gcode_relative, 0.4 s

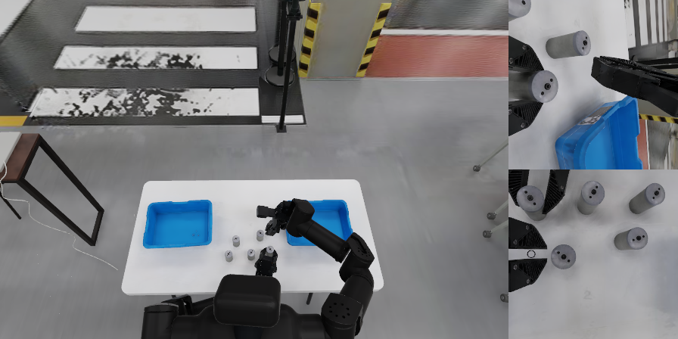R 486 -96 95, 0 33 -94, 100 0 0, 11. L 407 -102 40, 85 -24 -46, -26 -96 0, 35. Camera -91 -1 1458, 56 -2 -83, -1 -100 1

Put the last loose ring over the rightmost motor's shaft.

T1 G91 G1 X-44.1 Y-3.7 Z7.0 A0.0 B0.0 C0.0 S5.3
T2 G91 G1 X0.0 Y0.0 Z0.0 A0.0 B0.0 C0.0 S27.1
